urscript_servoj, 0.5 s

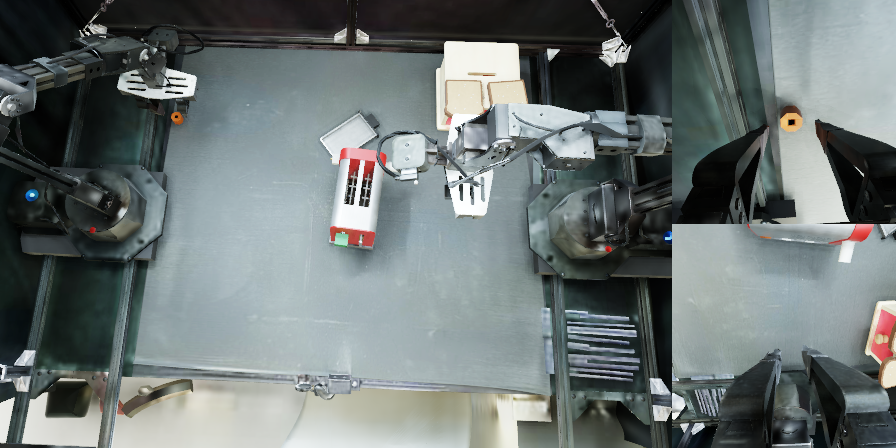R joints -1 -14 11 1 87 0, -2 -170 259, 0 9 -100, 100 -1 0, 17. L joints 67 -6 49 2 44 -22, 228 378 37, 3 -1 -100, -5 -100 0, 41. Camera -277 1 1035, 26 2 -97, 4 -100 -1
servoj([-0.0244, -0.2509, 0.1991, 0.0128, 1.5155, 0.0075]) # right
rq_move(184) # right
servoj([1.1769, -0.0995, 0.8559, 0.0353, 0.7731, -0.3832]) # left
rq_move(82) # left

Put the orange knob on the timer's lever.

rq_move(187) # right
servoj([1.1525, -0.0553, 0.8571, 0.0314, 0.7594, -0.3926]) # left
rq_move(79) # left
